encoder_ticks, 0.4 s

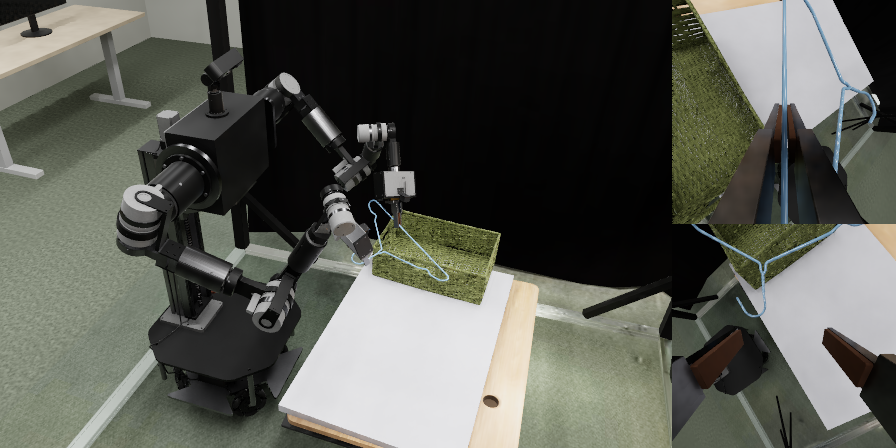R joints 159 -96 -88 -83 33 138 -20, 580 -189 324, 10 44 -89, 80 -57 -19, 73. L joints -136 -98 135 -101 -36 100 -35, 634 69 267, 25 -51 -83, -56 -77 30, 4. Torso joints 474. Base. Camera 949 -1459 1326, -27 78 -56, 95 32 0
3857,953,1052,1108,2422,3621,1819,73,495,932,3586,904,1634,3183,1648,4,474,0,0,2048

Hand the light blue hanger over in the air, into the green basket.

3857,953,1052,1107,2422,3621,1819,74,480,1001,3551,919,1615,3210,1690,0,474,0,0,2047
